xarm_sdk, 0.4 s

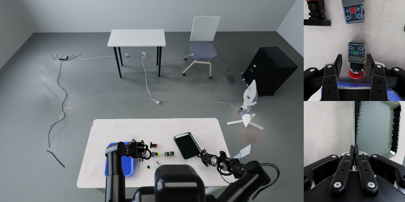R 372 -293 86, 47 39 -79, 77 26 58, 4. L 396 151 52, 22 -1 -98, -97 4 -22, 48. Camera -44 71 1294, 62 1 -78, 2 -100 0
right.set_servo_cartesian([371.6, -292.8, 85.6, 143.8, -10.3, 116.1])
right.set_gripper_position(41)
left.set_servo_cartesian([396.3, 150.6, 51.5, -167.3, -0.3, -92.4])
left.set_gripper_position(462)

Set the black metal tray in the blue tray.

right.set_servo_cartesian([382.6, -251.4, 112.3, 142.5, -10.6, 113.0])
right.set_gripper_position(0)
left.set_servo_cartesian([397.4, 148.0, 72.8, -163.0, -2.4, -92.7])
